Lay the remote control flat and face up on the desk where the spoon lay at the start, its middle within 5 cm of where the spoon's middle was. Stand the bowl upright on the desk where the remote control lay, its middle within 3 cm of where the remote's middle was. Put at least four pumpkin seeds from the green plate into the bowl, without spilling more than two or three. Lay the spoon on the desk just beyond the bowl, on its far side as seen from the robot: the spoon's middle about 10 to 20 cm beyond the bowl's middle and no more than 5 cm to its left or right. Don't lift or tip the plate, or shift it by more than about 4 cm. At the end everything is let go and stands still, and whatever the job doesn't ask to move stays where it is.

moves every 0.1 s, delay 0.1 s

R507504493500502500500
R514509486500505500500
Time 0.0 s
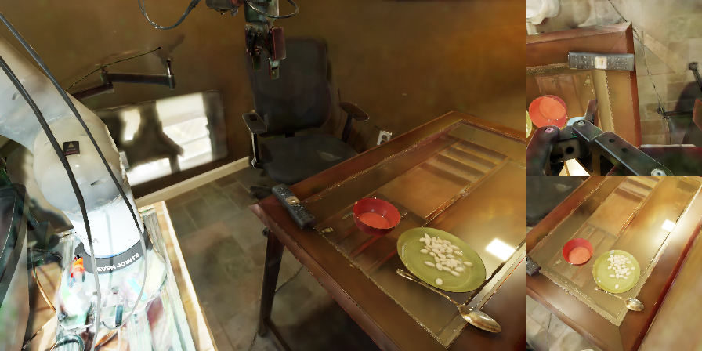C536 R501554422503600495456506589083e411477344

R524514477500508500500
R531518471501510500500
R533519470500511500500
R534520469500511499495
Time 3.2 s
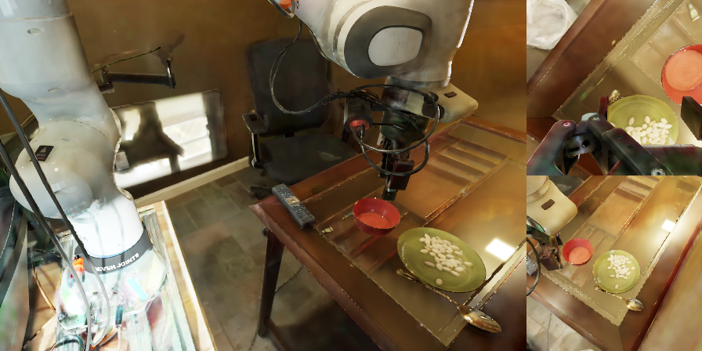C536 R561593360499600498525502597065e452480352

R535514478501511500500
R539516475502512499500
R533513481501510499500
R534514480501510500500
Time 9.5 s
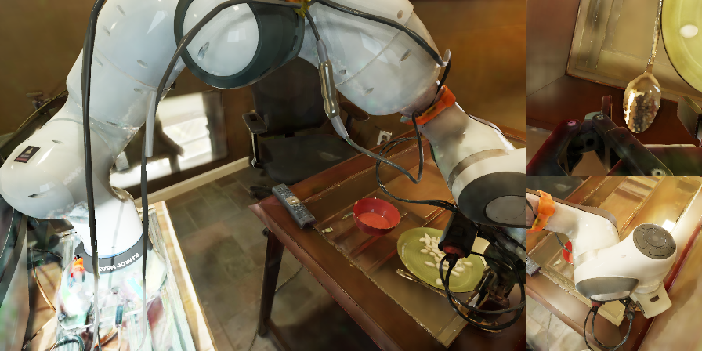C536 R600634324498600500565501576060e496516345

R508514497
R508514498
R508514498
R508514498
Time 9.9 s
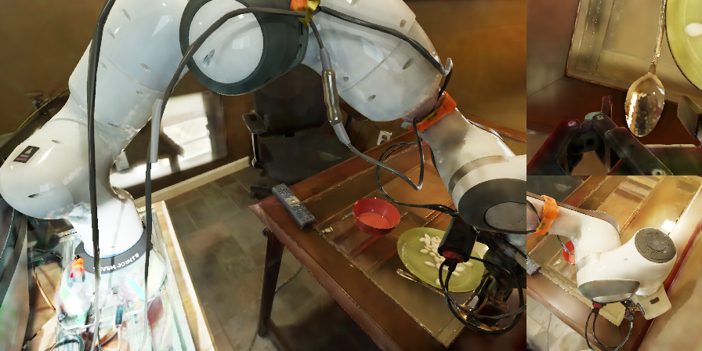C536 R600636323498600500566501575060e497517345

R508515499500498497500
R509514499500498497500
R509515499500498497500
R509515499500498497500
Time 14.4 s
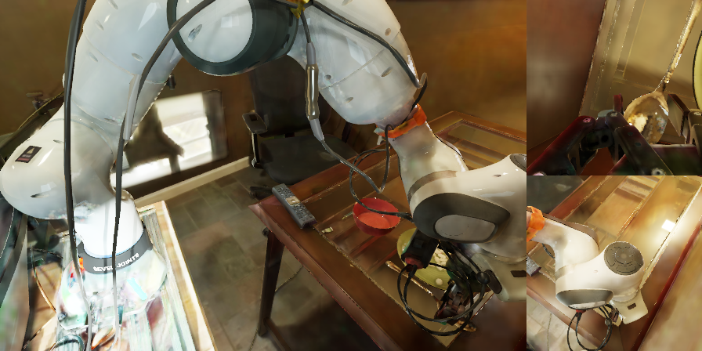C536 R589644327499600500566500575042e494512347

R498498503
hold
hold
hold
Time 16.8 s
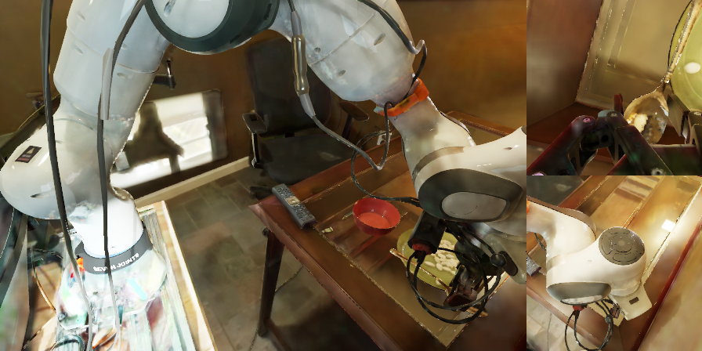C536 R591633328502600502562497578042e489506347

R486497496498496503490
R486497496498496503490
R487497496498496503490
R488496497499497502490
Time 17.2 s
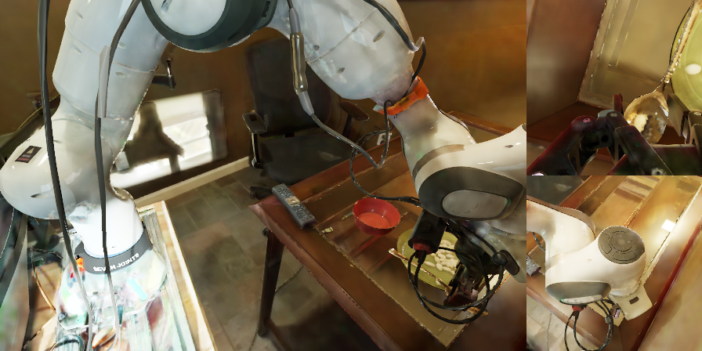C536 R590632327501600501561498579042e489506347

R492495497
R495496498
R497497499
hold
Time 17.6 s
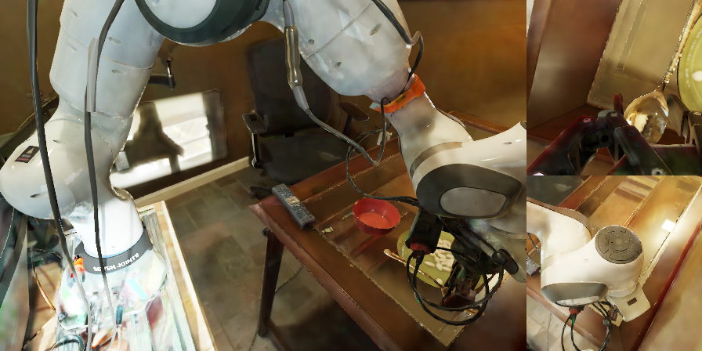C536 R587631327500600501559500581042e488504346

hold
R502502501
R502502500
R502502500
R502502500
R502502500
R502502500
R502502500
R502502500
R502502500
R502502500
R502502500
R503501500
R503501500
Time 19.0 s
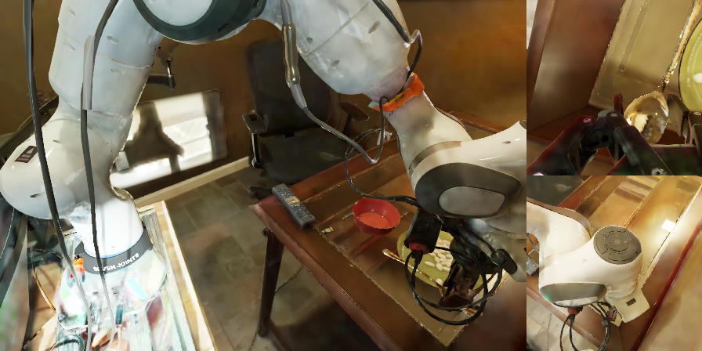C536 R586631327500600501559500581042e487504346

R503500500
R503500500
R503500500
R502490503500501500490
R501481506500502500490
R493480520500506500490
R484480533500511501490
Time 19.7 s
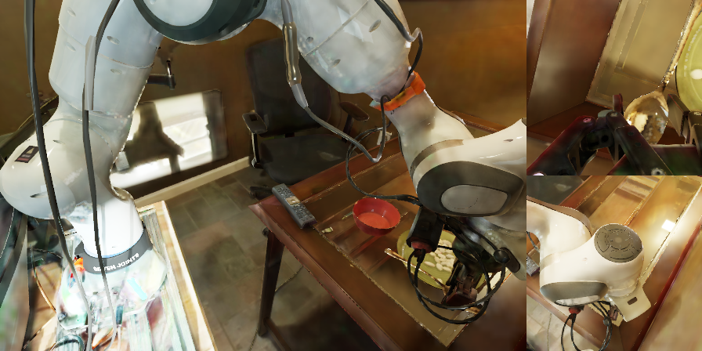C536 R588630327501600500559499581042e487504347

R478482539500512502490
R470486543500514502490
R466489542500515502490
R464491542499516502490
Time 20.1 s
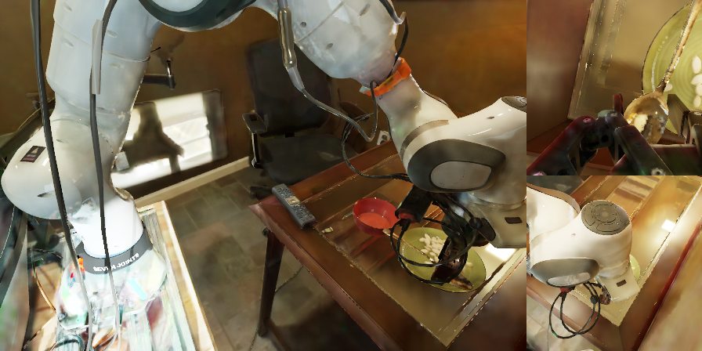C536 R586627339501600501567498574042e485501351

R470492529499512501490
R471492528499512500490
R471493529499513500490
R469493535499515500490
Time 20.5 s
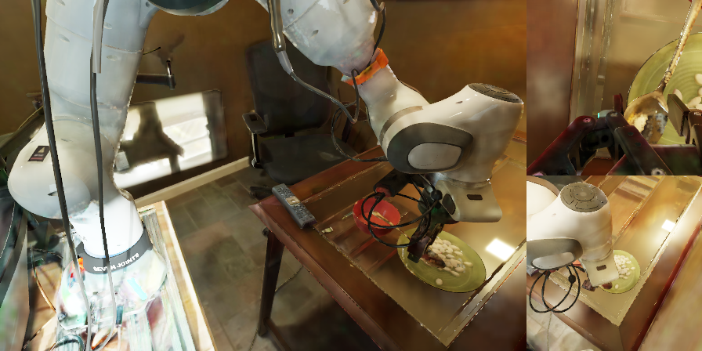C536 R581626350499600501575499566042e481498355

R474493527499512500490
R473493529499512499490
R473493530498513499490
R470493535498515499490
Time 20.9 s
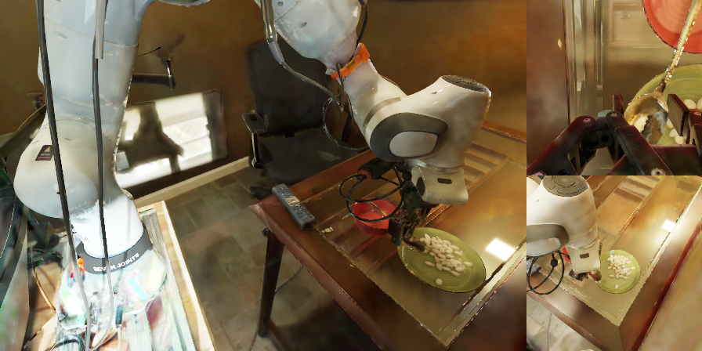C536 R576626361499600501582500557042e478496358

R474493527499512500490
R474493528499512500490
R474493528499513499490
R472494533499515499490
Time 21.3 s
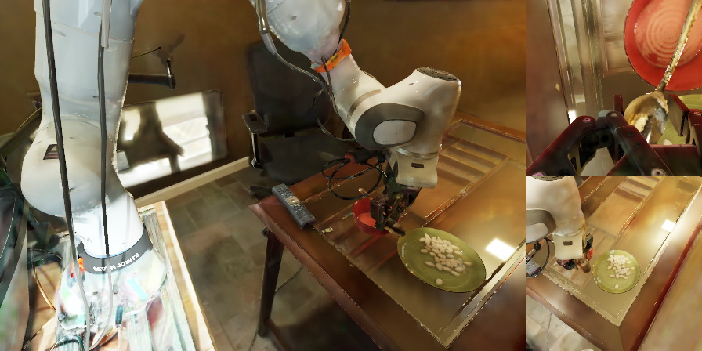C536 R572626372499600501588500547042e475494362

R475494526499512499490
R474494528499512499490
R474493529499513499490
R472493533499515499490
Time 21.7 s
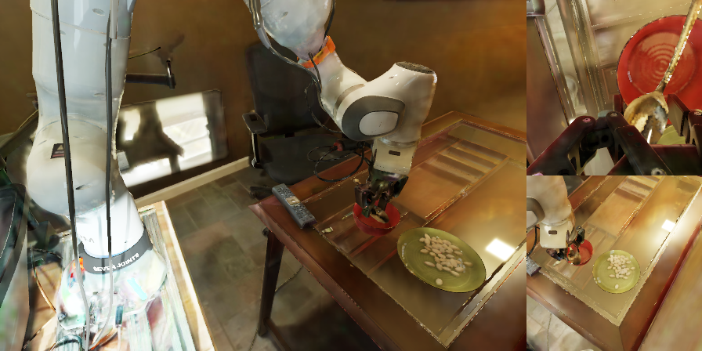C536 R568626381499600501592500538042e473493364

R476493525499512499490
R475493526499512499490
R475494528499513500490
R473494533500515500490
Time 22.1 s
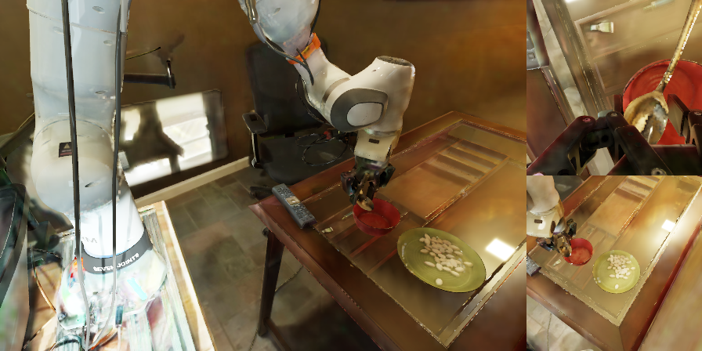C536 R563626393500600500597500526042e470492368

R477494524500511499490
R476498526500512499490
R475502527500513499490
R474506532499514500490
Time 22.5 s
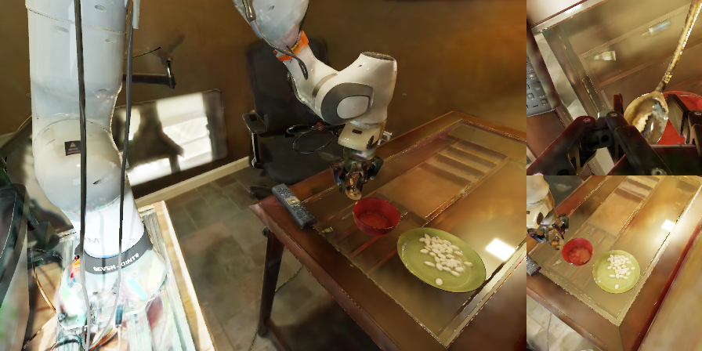C536 R558626403500600500599500515042e469491371

R478517525499511500490
R484525516499508500490
R490531506500506499490
R493530501500505499490
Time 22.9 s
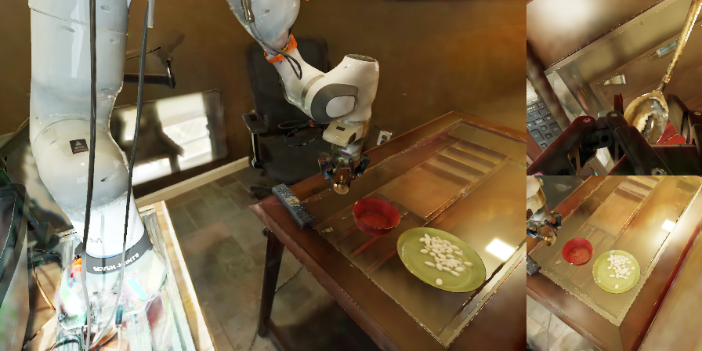C536 R553629411500600500600500507042e468492374

R494525500500504500490
R494519501501504500490
R494514502501503500490
R495511503502503500490
